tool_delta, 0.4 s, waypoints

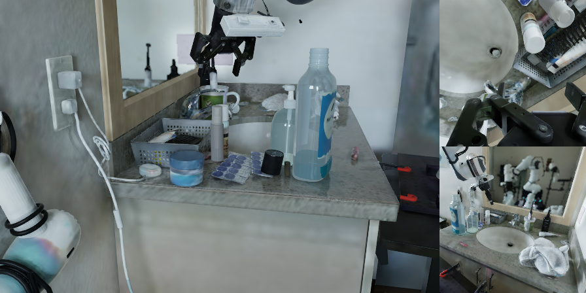R -3 130 991, -18 92 34, -89 -1 -46, 87. Camera 315, 0 29 96, 100 0 0

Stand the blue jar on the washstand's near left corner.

R635624497503538513501
